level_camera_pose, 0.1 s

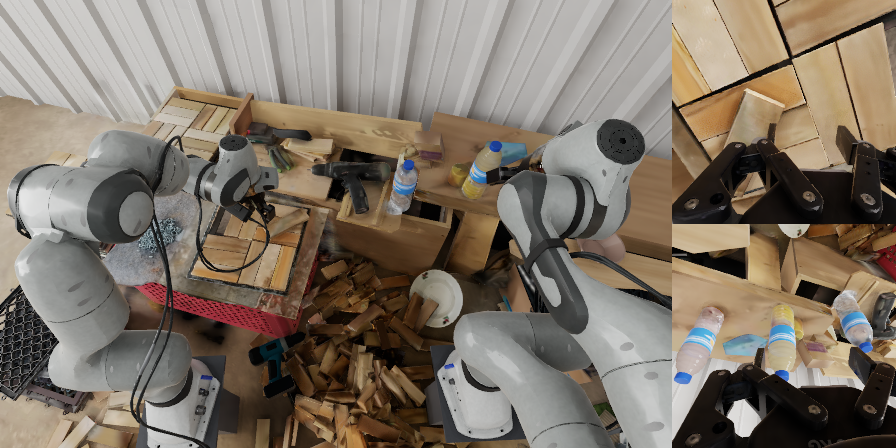R 387 706 537, -2 88 47, -100 0 -3, 87. L -265 1041 662, 0 100 0, -81 0 59, 64. Camera 1104, -2 86 52, 100 2 0
R597677384498588547400500497087 L434760416500600500419500559064

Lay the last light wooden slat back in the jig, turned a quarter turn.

R597677384498588547400500497088 L441760415500600500428500569064
